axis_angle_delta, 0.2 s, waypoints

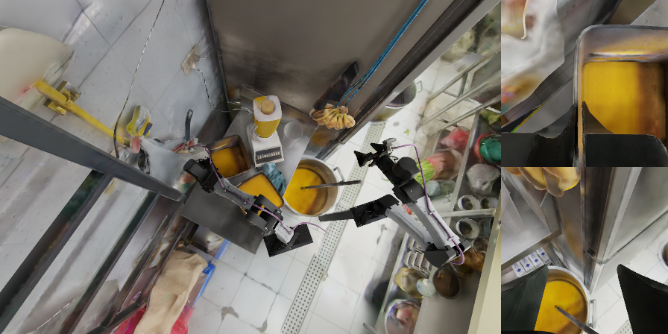R 273 -194 213, 96 12 -25, 12 -99 0, 83. L 456 490 112, 78 -6 -63, 4 -99 14, 5. Camera 98 386 1156, 25 -7 -96, -30 -95 -1

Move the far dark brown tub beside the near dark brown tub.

right position: 0.0 0.0 0.0; rotation: 0.13 -0.95 0.29 0.1; gripper: 8.4
left position: -0.1 0.1 4.4; rotation: -0.92 0.30 0.23 0.9; gripper: 0.0
